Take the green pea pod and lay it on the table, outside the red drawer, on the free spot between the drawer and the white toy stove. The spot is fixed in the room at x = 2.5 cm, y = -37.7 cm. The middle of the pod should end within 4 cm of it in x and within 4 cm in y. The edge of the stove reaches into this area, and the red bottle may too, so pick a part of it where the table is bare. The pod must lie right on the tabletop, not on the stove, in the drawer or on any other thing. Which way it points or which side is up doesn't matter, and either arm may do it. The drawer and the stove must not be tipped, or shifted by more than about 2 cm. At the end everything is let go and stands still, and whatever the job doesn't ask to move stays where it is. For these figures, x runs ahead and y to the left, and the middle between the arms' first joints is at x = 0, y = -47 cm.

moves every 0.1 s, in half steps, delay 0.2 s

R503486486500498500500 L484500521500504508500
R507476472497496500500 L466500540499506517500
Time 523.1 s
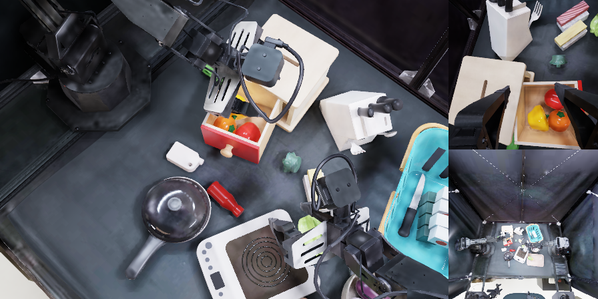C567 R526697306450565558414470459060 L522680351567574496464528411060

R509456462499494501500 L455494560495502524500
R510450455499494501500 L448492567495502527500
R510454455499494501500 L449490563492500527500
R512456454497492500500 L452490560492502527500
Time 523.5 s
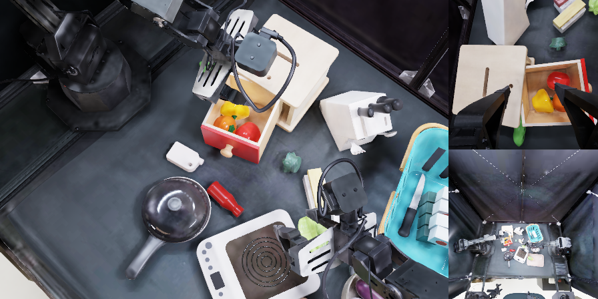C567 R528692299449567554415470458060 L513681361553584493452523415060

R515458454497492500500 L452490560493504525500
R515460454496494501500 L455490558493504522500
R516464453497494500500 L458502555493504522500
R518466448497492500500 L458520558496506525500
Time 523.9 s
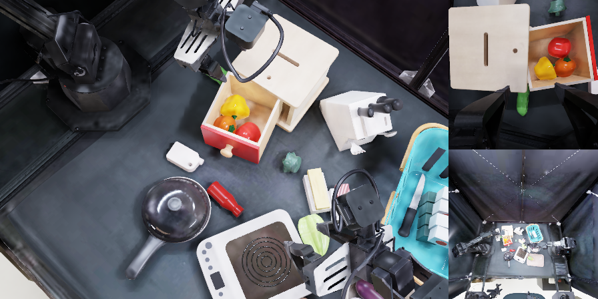C567 R531686292448568551416469455060 L505681370540591489446514417060

R518468451497492500500 L462524554496504525500
R514476460497494500500 L474542543495504527500
R511482465 L485554531496506525500
R508486471499494501500 L493556522498506521500
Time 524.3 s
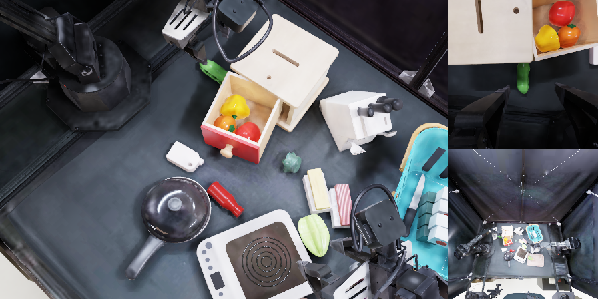C567 R534681284446569548418468453060 L497687380524596486440503420060

R506488480 L494542514498504515500
R503496489 L498536510498502510500
R502496496 L500534506500500506500
R499500499 L501532504
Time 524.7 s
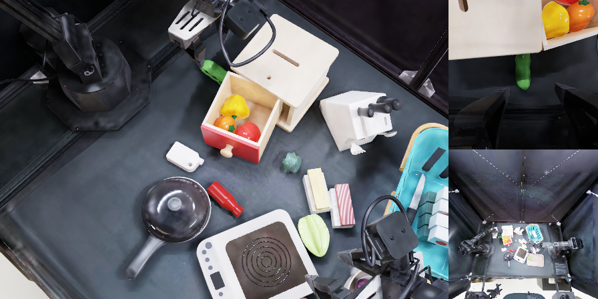C567 R536679280445569546419467452060 L497696382513598484438496422060

L499528501498500504500
L501520501
L500518500
L500518500
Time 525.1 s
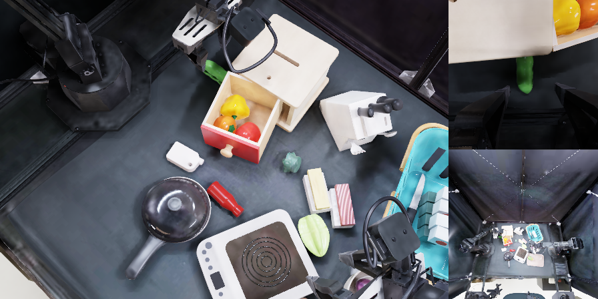C567 R536679280445569546419467452060 L497700383511598484437494422060

L501516499499500501500
L500516500
L501510499
L497506500
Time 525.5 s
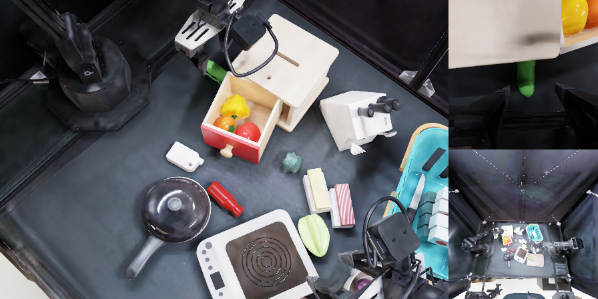C567 R536679280445569546419467451060 L497703383510598484437494422060

hold
hold
hold
hold
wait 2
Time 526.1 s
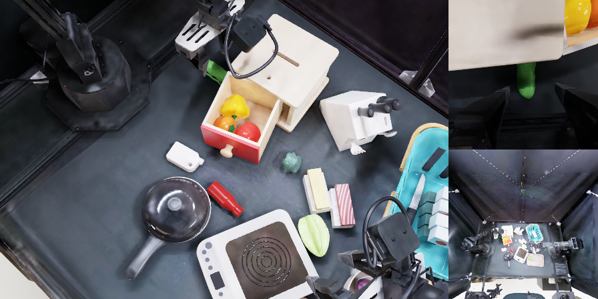C567 R536679280445569546419467451060 L497704383510598484437493422060

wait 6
L503504500
L503510497503500500500
L506514497
L506518497503500500500
L506518495504502499500
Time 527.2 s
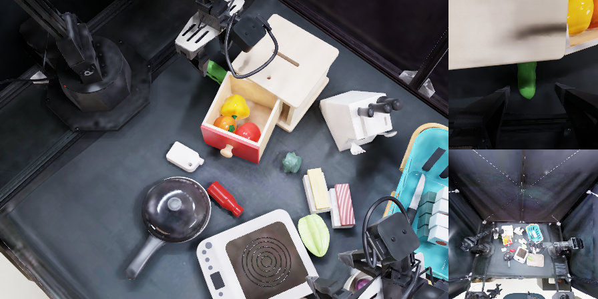C567 R536679280445569546419467451060 L498705383511598485438494422060

L505518493
L506518492
L505518493503500500500
L505518493
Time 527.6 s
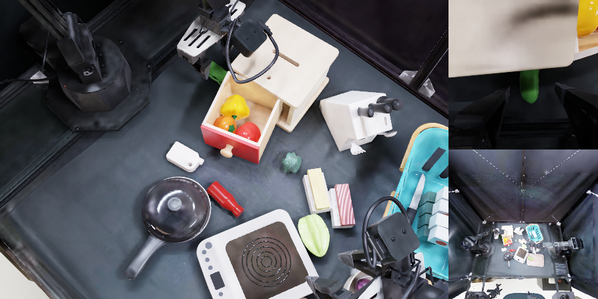C567 R536679280445569546419467451060 L498708383512598486438496422060

L503518492503500500500
L506518495504500499500
L505518493
L505518493
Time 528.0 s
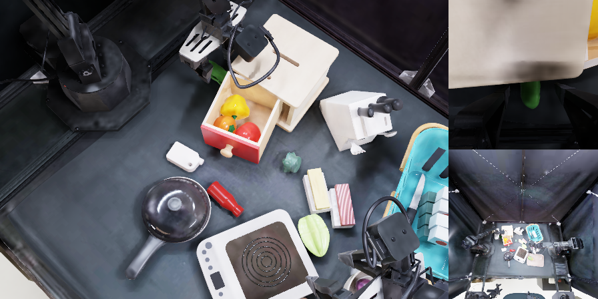C567 R536679280445569546419467451060 L499710383512598488439498421060

L507518493504502499500
L505520493
L503516494
L500516494
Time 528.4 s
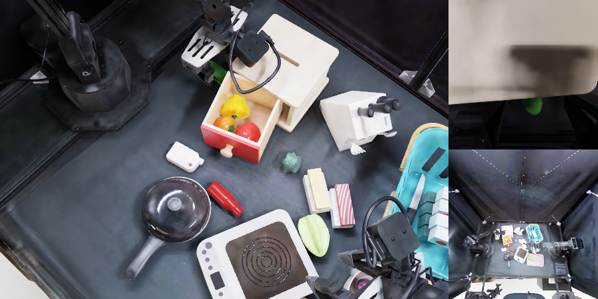C567 R536679280445569546419467451060 L500713382513599490438500421060

L500518494
R500496503 L499518493
L502516496
L500516494
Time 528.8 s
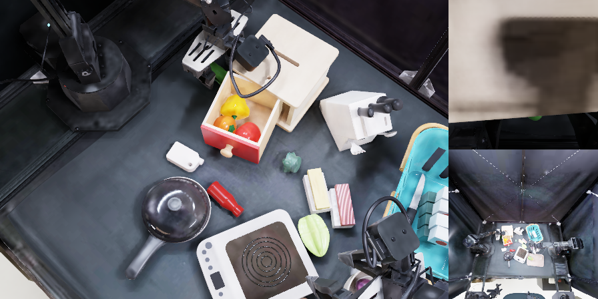C567 R536679280445569546419467451060 L500715382513599490439500421060

L499518496
L500500500500500500500
L500500500
hold
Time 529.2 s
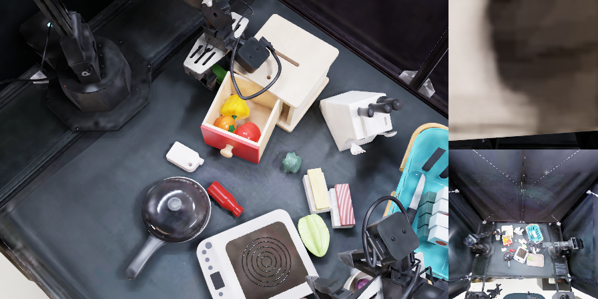C567 R536679280444569546419467451060 L501716382515598490439501421060

hold
L497502497
L496498496500500500460
L495492494500502500460
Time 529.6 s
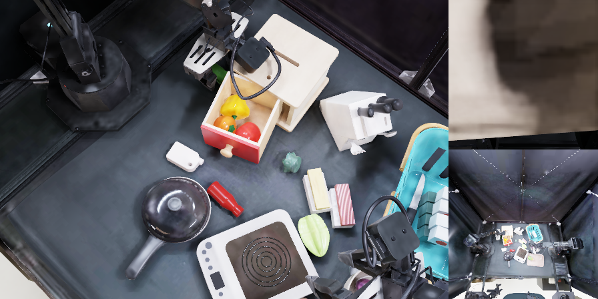C567 R536679280444569546419467451060 L501716382514599490439501421053

L497492494500502500460
L499494496500500500474
L500496497501500499475
L503496497501500499475
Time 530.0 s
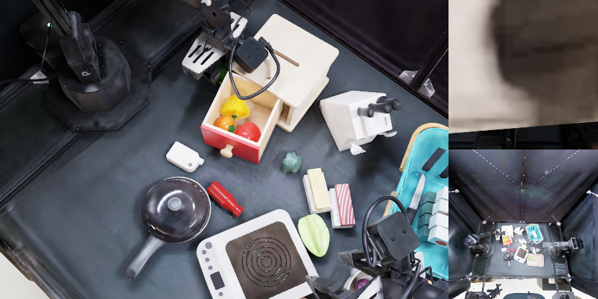C567 R536679280444569546419467451060 L500716382513599490439500421026

L489484497501500499475
L478470496
L454442480
L439422466501502499488
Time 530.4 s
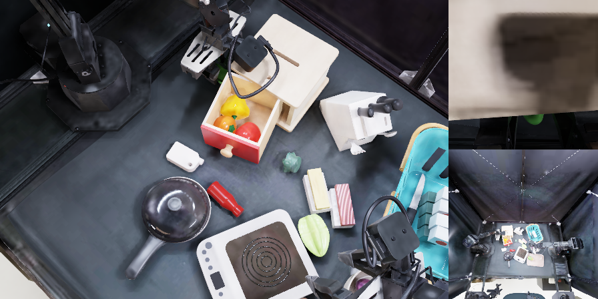C567 R536679280444569546419467451060 L498713382514599490439501421013

L436412448500510503488
L442410434501516504488
L458414422502520509490
L479412416502522509490
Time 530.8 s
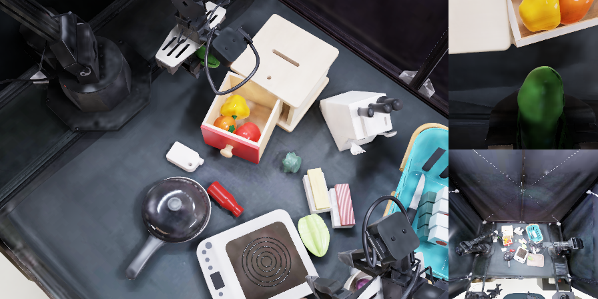C567 R536679280444569546419467451060 L487699374512599490437499422013

L498430418501520507490
L513446423501518504490
L520456424501516504490
L527468423501514504490
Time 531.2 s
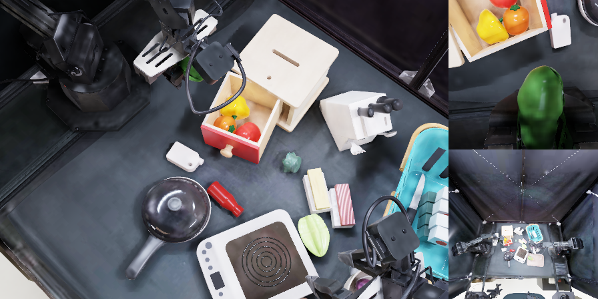C567 R536679280444569546419467451060 L484687360505599489429496429013

R501504499 L531478422501514504490
L534484419501514504490
L539492421501514504490
L544498421500512503490
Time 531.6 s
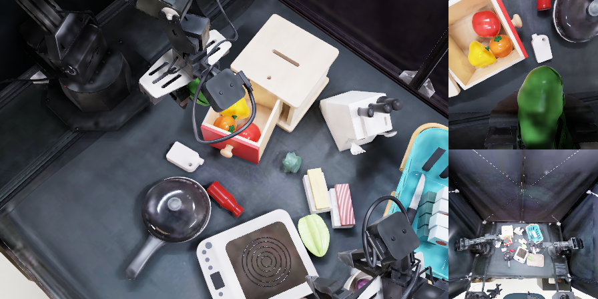C567 R536679280444569546419467451060 L488683345499600491423493436013

L544502424500512503490
L548508426500512503490
L551512423497512503490
L553516421497514503490
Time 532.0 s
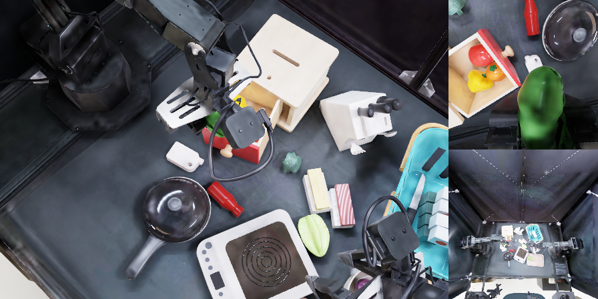C567 R536679280444569546419467451060 L495685333494599492419491442013

L538506446497510500490
L537516455499510501490
L547528454499512501490
L555536447499514501490
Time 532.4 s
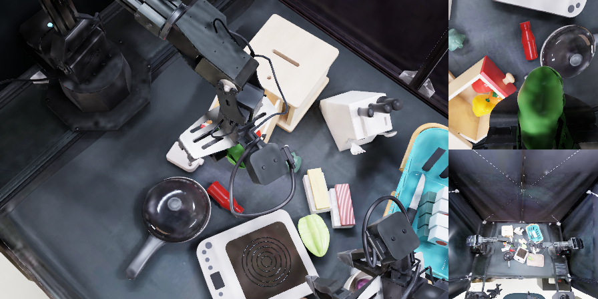C567 R536679280444569546419467451060 L501688326491599492417488445013

L554542455499510499490
L547544468497506497490
L539542478
L538534482
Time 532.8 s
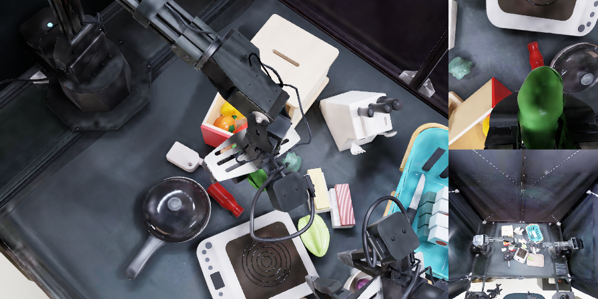C567 R536679280444569546419467451060 L509697320488599493414486450013

L530520486
L526514493
L523512495
L521512499
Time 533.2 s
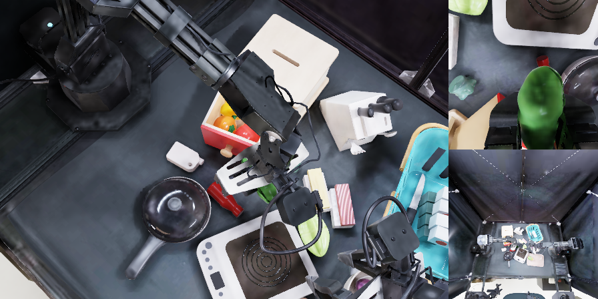C567 R536679280444569546419467451060 L512704318488599493414486451013

L520508498
L519506497
L517506498
L517506498
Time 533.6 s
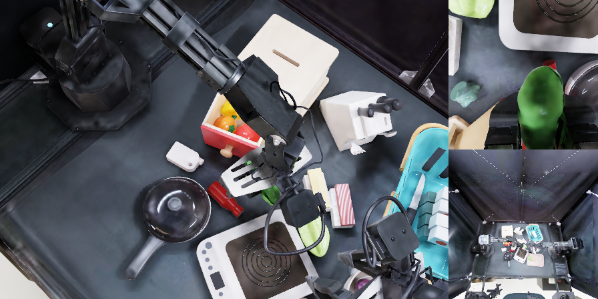C567 R536679280444569546419467451060 L514707319488599493414486451013

L514502498
L513498496
L510494496
L513492496
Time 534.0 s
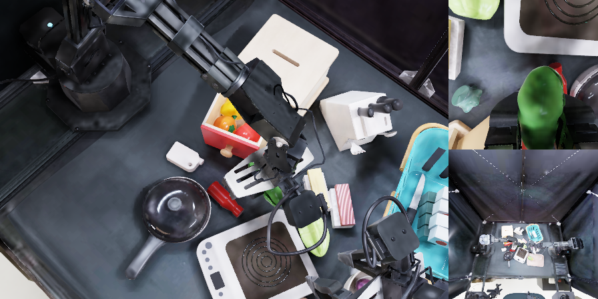C567 R536679280444569546419467451060 L514709319488599493414486451013

L510492496
L510492496
L510490496
L510490496
L510490496
L509490498
L510492496
L510492496
L510490496
L510490496
L510490496
L510490496
L509492498
L509492495
L510492496
L507490496
L504494499
